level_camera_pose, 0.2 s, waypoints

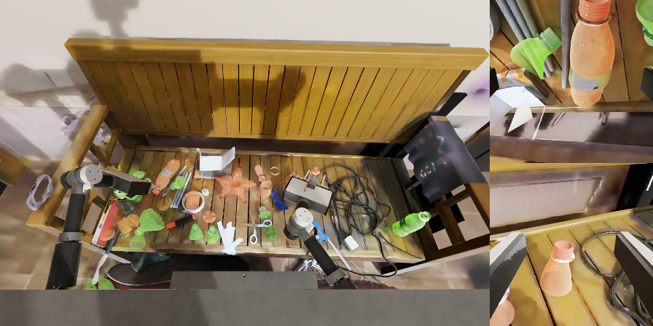R 272 773 440, 45 34 82, 89 -8 -46, 50. L -370 804 424, 33 85 41, -90 15 40, 80. Base. Head 0 57. Camera 924, 0 84 54, 100 0 0
R568693360545534582589492454050 L407701356533585541410515540080 B500500500 E500500

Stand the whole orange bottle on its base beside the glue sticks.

L404708360530587539409513539079
